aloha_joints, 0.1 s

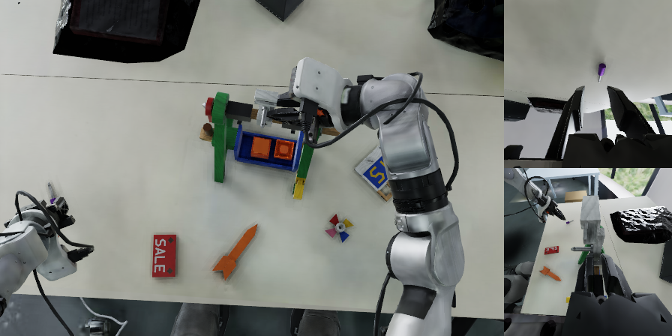R joints -90 -32 38 46 30 30 76, 380 14 220, 7 87 -49, 100 -8 0, 10. L joints -21 113 -49 -10 49 -18 -18, 234 359 58, 47 20 -86, -44 90 -3, 31. Camera 145 19 834, 24 2 -97, 10 -100 0
[-0.368, 1.978, -0.856, -0.177, 0.851, -0.308, -0.307, 0.38, -1.569, -0.551, 0.658, 0.801, 0.520, 0.520, 1.329, 0.12]

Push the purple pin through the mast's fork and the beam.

[-0.356, 1.985, -0.874, -0.171, 0.854, -0.296, -0.307, 0.37, -1.565, -0.552, 0.665, 0.795, 0.518, 0.536, 1.325, 0.00]
